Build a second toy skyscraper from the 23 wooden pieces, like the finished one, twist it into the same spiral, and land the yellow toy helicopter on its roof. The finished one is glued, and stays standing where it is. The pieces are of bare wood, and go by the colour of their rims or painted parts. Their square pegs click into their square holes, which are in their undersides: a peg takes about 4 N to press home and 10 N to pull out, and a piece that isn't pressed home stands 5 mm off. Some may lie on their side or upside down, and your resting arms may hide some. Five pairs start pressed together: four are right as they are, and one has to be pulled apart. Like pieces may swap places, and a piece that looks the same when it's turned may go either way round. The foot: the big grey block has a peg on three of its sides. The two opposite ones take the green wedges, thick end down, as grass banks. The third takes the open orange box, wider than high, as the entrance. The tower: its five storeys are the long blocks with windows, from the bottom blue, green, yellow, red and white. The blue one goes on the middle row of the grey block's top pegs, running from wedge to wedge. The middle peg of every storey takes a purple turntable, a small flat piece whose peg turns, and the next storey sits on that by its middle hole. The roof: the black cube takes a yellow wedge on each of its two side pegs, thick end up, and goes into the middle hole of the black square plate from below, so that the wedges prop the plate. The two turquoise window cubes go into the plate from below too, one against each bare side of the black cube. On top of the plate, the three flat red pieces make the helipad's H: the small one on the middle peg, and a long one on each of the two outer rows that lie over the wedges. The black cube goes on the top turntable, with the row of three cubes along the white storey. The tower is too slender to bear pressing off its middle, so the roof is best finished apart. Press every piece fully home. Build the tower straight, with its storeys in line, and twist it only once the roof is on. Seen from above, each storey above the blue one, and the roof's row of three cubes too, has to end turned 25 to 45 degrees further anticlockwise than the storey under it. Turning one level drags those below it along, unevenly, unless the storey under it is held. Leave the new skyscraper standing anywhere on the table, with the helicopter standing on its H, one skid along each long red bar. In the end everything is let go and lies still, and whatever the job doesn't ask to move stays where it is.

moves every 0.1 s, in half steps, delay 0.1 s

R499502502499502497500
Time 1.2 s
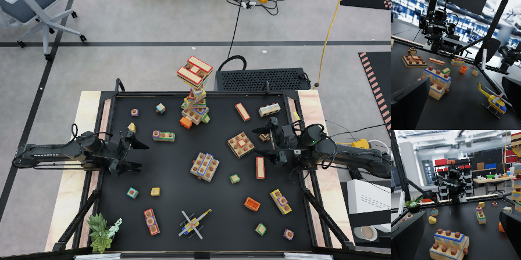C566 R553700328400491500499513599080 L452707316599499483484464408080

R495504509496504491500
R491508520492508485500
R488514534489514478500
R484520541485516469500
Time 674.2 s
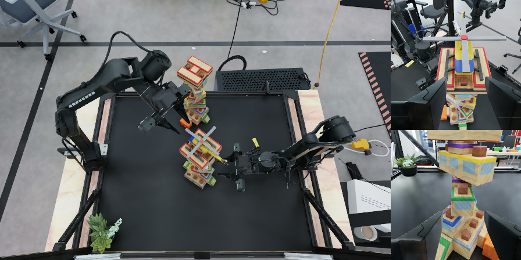C566 R521727309402518500500500600045 L491657322566550443436499424043

hold
hold
L499496502
L499494502
hold
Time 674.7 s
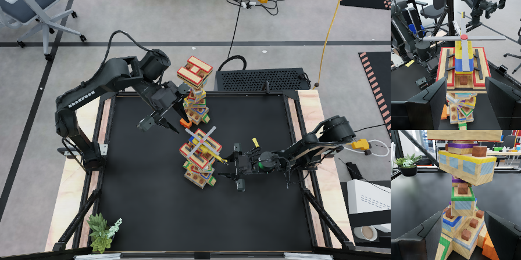C566 R521727309402518500500500600045 L491657322566549443435499424043

hold
hold
hold
hold
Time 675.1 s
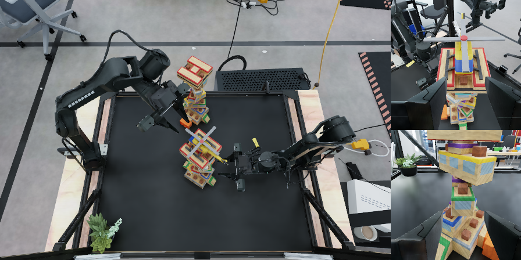C566 R521727309402518500500500600045 L491656322566549443435499424043

hold
hold
hold
hold
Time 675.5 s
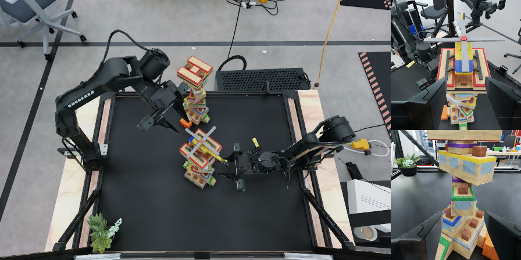C566 R521727309402518500500500600045 L490656322566549443435499424043

hold
hold
hold
hold
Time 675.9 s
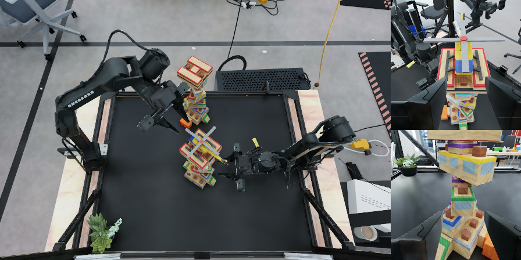C566 R521727309402518500500500600045 L490656322566549443435499424043

done
